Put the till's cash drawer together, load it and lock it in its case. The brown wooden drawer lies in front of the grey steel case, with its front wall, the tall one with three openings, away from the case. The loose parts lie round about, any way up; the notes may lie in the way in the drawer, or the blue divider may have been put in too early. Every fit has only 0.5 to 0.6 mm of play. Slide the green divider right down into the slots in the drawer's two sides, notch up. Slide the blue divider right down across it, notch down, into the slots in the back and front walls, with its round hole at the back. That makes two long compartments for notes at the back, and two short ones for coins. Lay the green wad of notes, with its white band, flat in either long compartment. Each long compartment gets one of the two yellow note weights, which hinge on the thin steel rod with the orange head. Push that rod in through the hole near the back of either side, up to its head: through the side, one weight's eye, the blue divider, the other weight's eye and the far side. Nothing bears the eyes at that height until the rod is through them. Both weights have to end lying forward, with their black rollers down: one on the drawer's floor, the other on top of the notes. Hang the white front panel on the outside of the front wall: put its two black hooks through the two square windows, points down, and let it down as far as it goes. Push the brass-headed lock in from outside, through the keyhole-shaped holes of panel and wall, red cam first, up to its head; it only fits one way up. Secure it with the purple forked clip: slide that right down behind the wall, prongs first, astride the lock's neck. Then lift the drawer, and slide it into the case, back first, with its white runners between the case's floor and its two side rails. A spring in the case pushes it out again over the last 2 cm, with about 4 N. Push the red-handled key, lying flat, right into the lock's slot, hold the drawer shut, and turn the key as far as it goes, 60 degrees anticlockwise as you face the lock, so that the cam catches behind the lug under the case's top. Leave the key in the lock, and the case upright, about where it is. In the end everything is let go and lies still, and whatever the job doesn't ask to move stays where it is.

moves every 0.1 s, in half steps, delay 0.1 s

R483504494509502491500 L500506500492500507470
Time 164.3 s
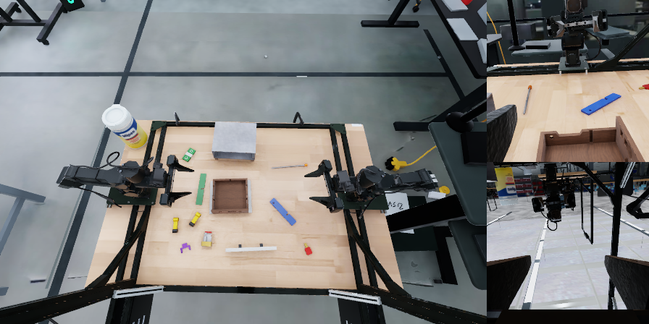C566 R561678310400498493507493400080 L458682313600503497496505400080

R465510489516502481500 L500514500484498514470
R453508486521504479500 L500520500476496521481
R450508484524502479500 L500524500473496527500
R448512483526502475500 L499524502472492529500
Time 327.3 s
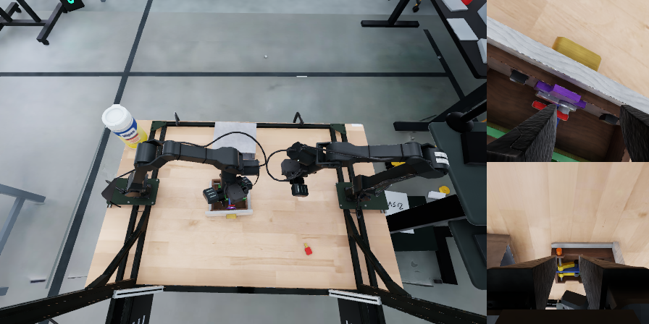C566 R542696324452588499504501400023 L488709297495585448415469458035

L495500493521468517500
L495498493521468515500
L496498496520468514500
L496498496521468513500
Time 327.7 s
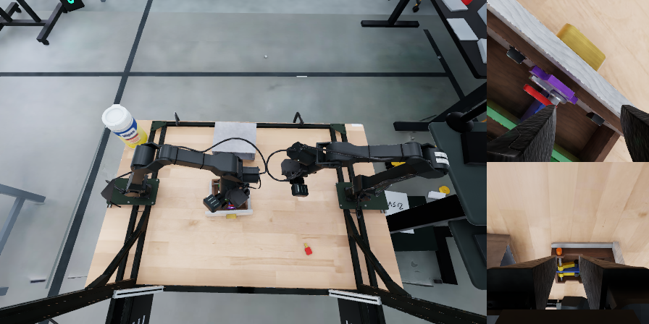C566 R542696324452588499504501400023 L486710296493591460431467436036

L495498493521466511500
L495498493520466510500
L494498495519466507500
L496500496520464505500
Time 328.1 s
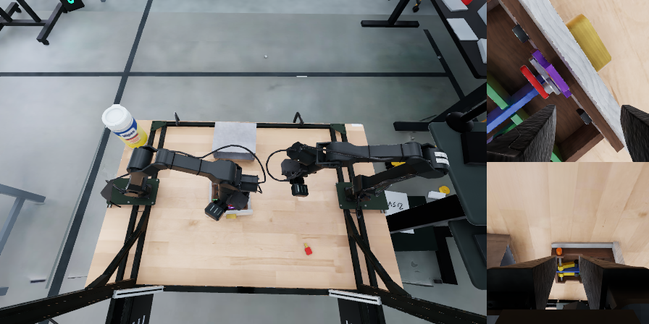C566 R542696324452588499504501400023 L485710295493596472450472418036

L495500493520464505500
L495498493519464503500
L495498493518464500500
L494498495518462500500
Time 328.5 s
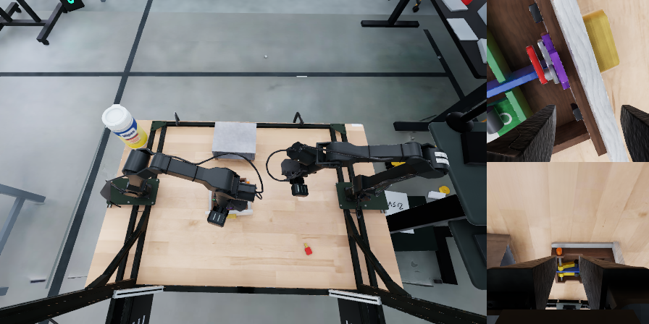C566 R542696324452588499504501400023 L484710294496599485472484405036

L494500495517462497500
L496498494516464495500
L496500496513470496500
L497498496511476496500
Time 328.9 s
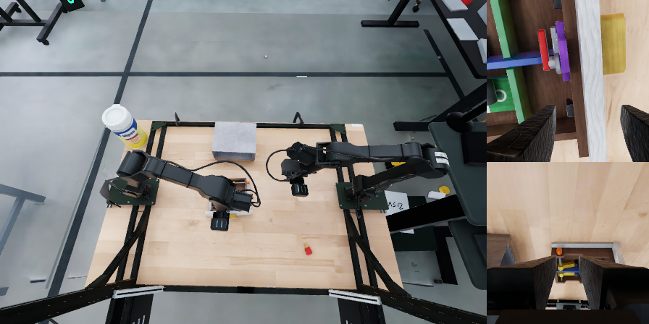C566 R542696324452588499504501400023 L483710293500600496496496400036

L498500499505488498500
L500498500
hold
hold
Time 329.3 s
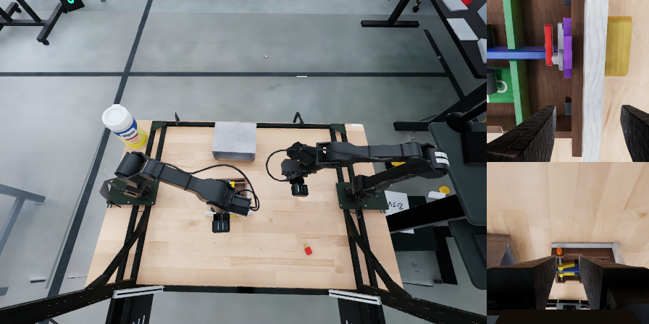C566 R542696324452588499504501400023 L483710292501600500503500400036

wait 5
L500518500
L502534501
L501536498
L501528498
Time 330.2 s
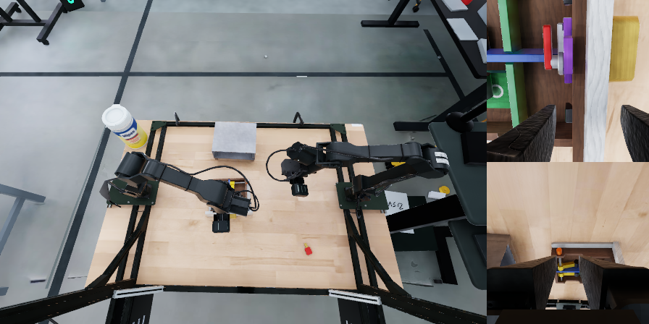C566 R542696324452588499504501400023 L483714292502600500503500400036

L501524498
L501520498
L500516500
L498512499
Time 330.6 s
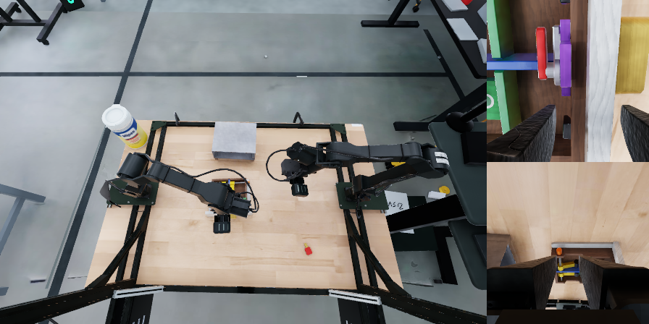C566 R542696324452588499504501400023 L483718292502600500503500400036

L500512500
L501512498
L501510498
L500510500
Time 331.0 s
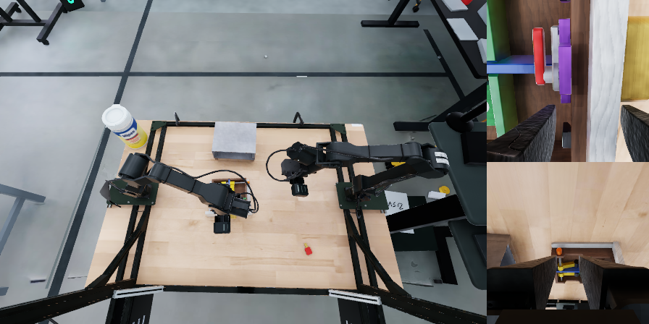C566 R542696324452588499504501400023 L483720292502600500503500400036

L500508500
hold
hold
L500500500499500502464
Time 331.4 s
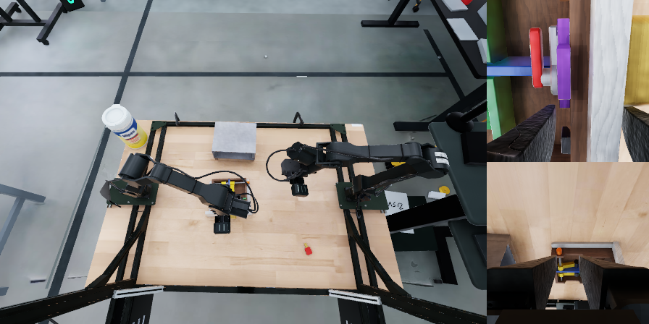C566 R542696324452588499504501400023 L483721292502600500503500400036

L500500500499500502464
L500498500500500500477
L500500500500500500481
L500500500500500500481
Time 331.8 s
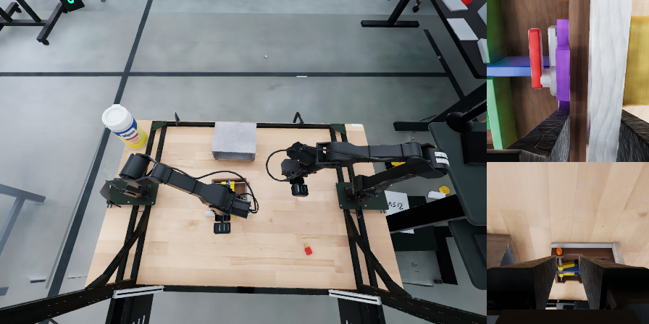C566 R542696324452588499504501400023 L483722292501600500503500400020

L500500500500500500481
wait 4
L502482505
L500466509
L504456520501502498490
L504454524501504498490
L504470542501506498490
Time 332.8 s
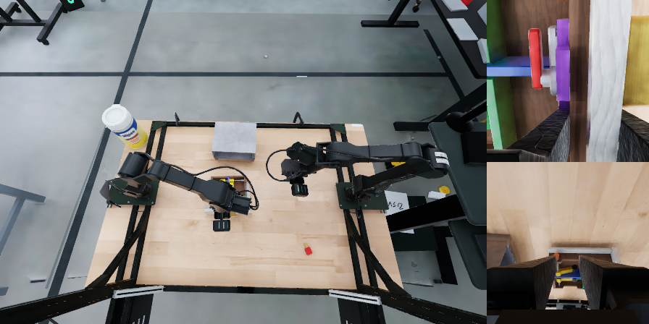C566 R542696324452588499504501400024 L482716295500600499503499400020

L507480553501508498490
L504492538
L504492531501504498490
L503494530
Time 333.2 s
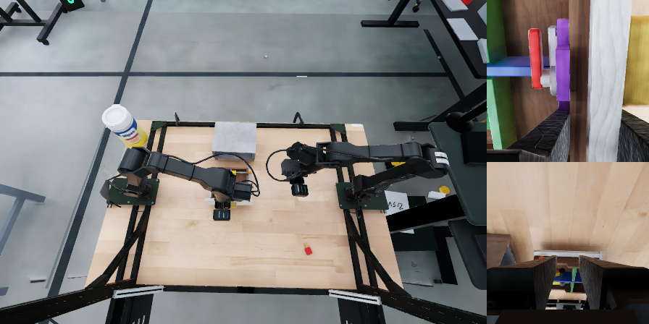C566 R542696324452588499504501400024 L483713303500600499498499400020

L504494536501504498490
L503496526
L504496520
L504496520499502497490
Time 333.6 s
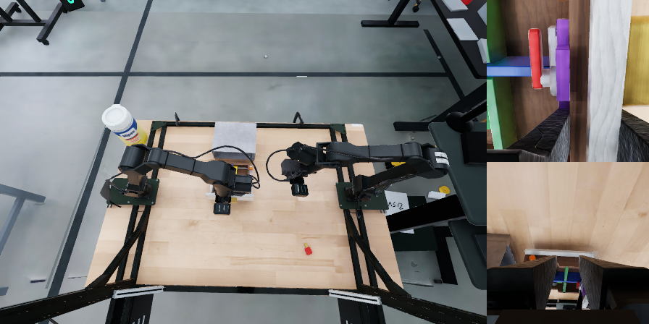C566 R542696324452588499504501400024 L484713308500600499496499400020

L503496517
L502496514501502498490
L502494510
L504496511501502498490
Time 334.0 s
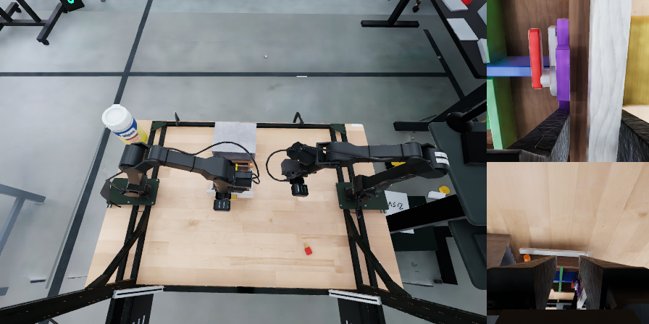C566 R542696324452588499504501400024 L484713311501600499495499400020

L504496511
L504496511
L501496507
L503496504
